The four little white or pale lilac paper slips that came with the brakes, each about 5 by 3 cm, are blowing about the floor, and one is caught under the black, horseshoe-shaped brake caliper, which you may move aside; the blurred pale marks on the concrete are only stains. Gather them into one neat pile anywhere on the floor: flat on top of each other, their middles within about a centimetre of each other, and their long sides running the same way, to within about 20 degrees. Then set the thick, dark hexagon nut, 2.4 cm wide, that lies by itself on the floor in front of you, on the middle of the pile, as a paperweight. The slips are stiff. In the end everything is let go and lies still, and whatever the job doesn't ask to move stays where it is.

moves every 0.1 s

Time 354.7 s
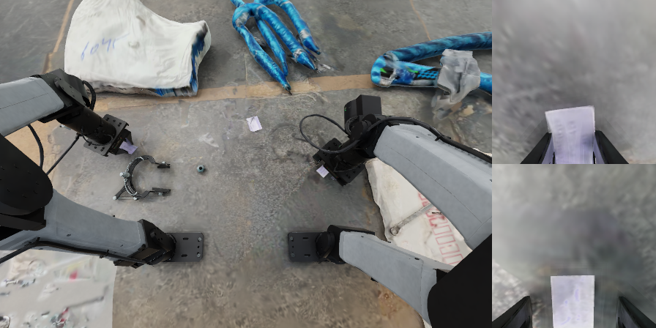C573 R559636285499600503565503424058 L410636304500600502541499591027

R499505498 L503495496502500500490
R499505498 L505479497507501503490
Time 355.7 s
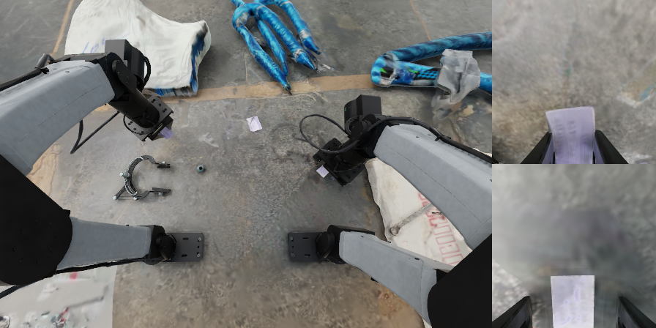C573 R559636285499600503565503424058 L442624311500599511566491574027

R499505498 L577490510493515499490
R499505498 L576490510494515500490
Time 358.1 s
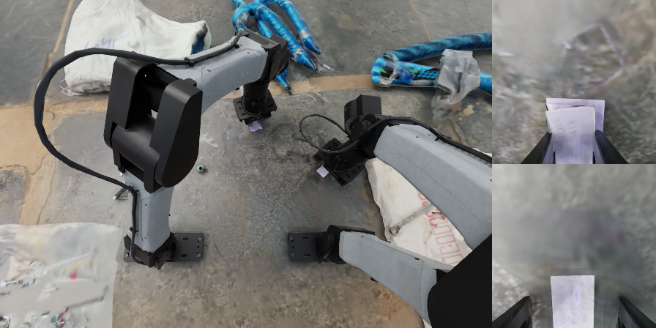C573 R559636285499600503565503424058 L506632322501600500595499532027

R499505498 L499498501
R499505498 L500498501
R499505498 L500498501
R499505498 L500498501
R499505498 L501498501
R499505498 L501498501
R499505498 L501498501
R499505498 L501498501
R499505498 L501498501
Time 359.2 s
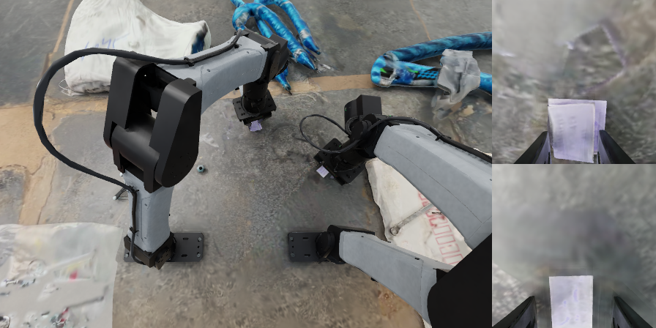C573 R559636285500600503565503424048 L506632322501600500595500532038

R498506498499500501476 L501494501502499499512
R498506497499500501483 L501489501503500498500
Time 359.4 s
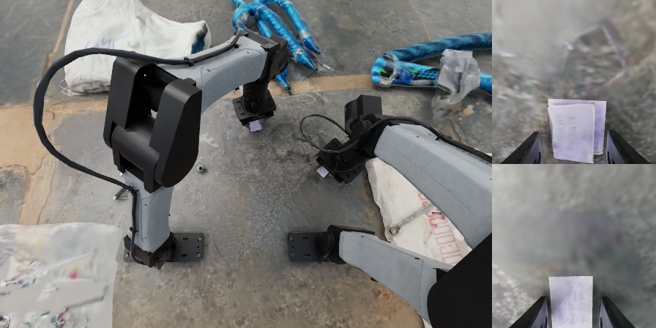C573 R559636285500600503565503424032 L506632322501600500595499532044

R498506497499500501482 L499474499506499496500
R498506497499500501490 L498460498510499493500
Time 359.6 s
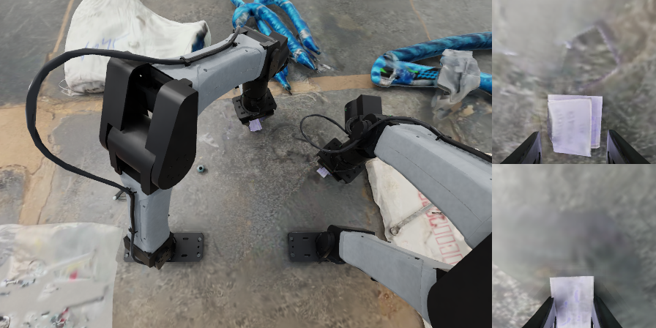C573 R559636285500600503565503424026 L506629322502600503595497532044

R498500497502500501474 L485461486511497493506
R498494498506500501475 L473470476511496494506
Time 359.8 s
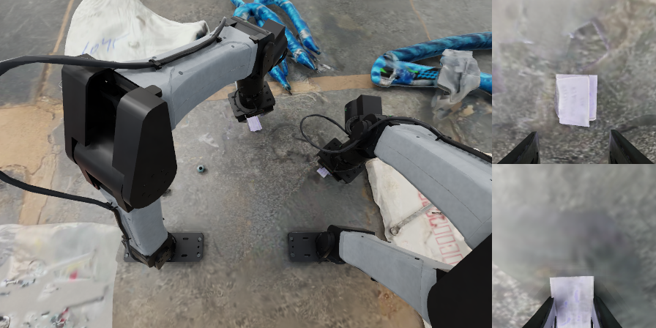C573 R559636285500600504565503424025 L504621320507599509594491532048

R496478500515499500475 L458487463509493495500
R495462504524498499490 L452498459508492496500
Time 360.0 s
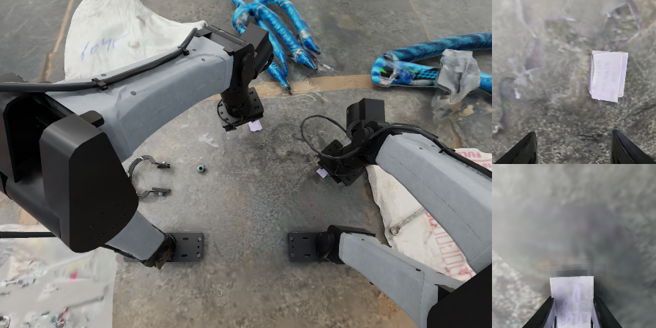C573 R558633285499599512565510425025 L496619312508599512593488535049

R482454515519489498490 L449502458510491495500
R470456523510481498490 L450500459512491495500
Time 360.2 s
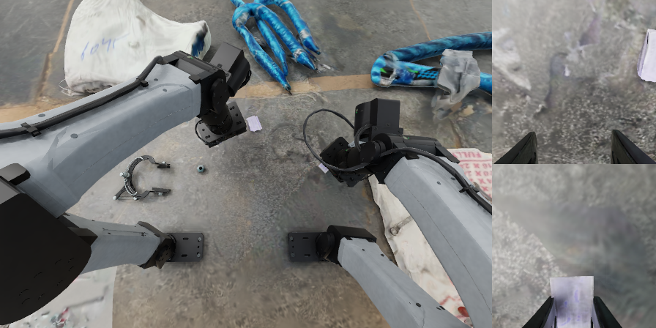C573 R555626287499597524569519430025 L486619302509598515591486539049

R453473532494470496490 L451504461511491496500
R447484539487465494490 L453509463509491497500
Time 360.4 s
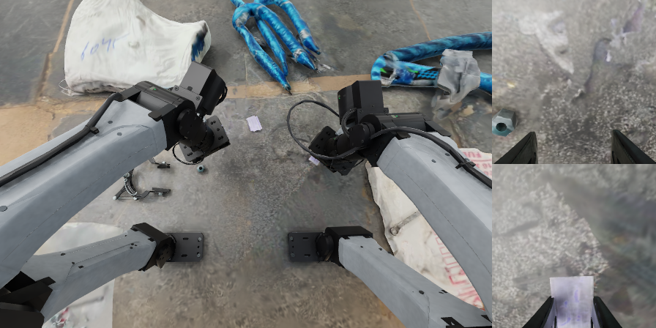C573 R550623291496598522577517438025 L479618296511597520589482541049

R443490541487461492490 L463520473502493501500
R444490541490460491490 L474529479495496504500
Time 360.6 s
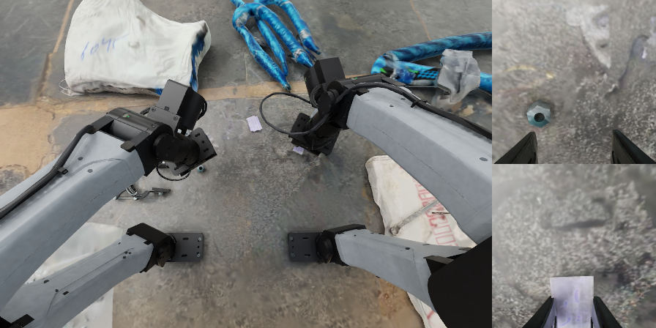C573 R536624302495599509591508459025 L471621290510597523586480547049

R445488540494459492490 L488529491491500505500
R446489540497457492490 L494528495490501505500
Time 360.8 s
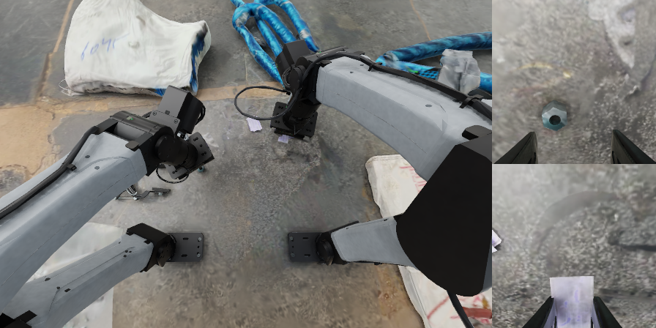C573 R526623310496600505598505479025 L469624288507598518586485549049

R448492537501458493490 L497523498492501504500
R450493536504458494490 L499517499495501503500
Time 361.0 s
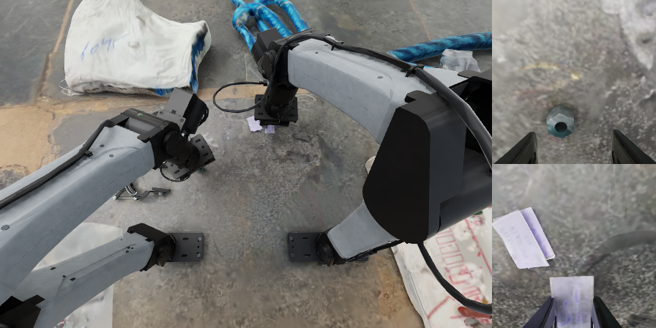C573 R516624317496600505600504500025 L468627288505599513586489549049

R462501527502466495490 L499511500497501502500
R474508520500473495490 L499509500
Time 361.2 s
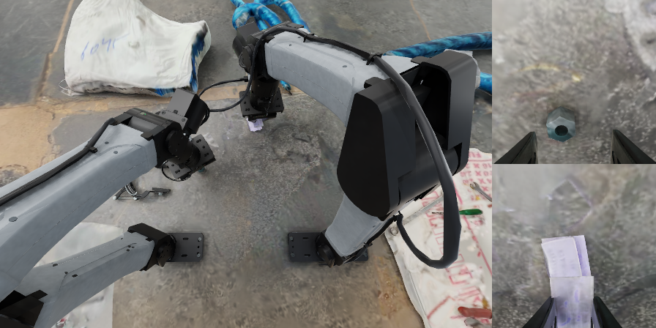C573 R508625322496600505598503518025 L468628288505599512586490549049

R490512509498483494490 L499507500
R498511503497490494490 L499506500
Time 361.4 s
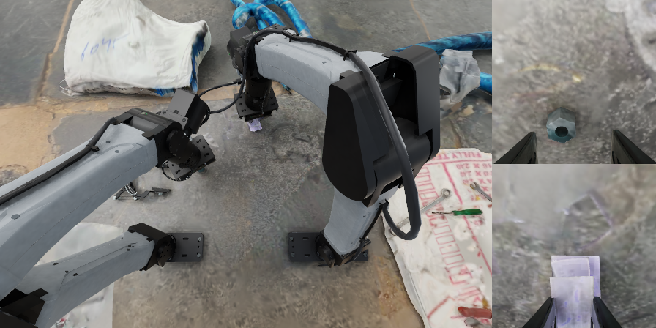C573 R507628323497600503597502524025 L468628288505599512587490549049

R501504501498494495490 L499506500
R500499502499496497490 L499506500
